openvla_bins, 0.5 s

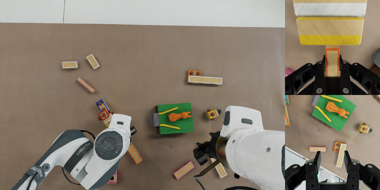R 191 138 548, -3 14 99, 82 -56 10, 48. L -83 184 785, 0 17 99, 82 -56 10, 32. Camera 864, 2 -15 -99

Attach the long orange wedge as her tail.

128 128 128 128 128 128 138 128 128 129 128 128 128 0
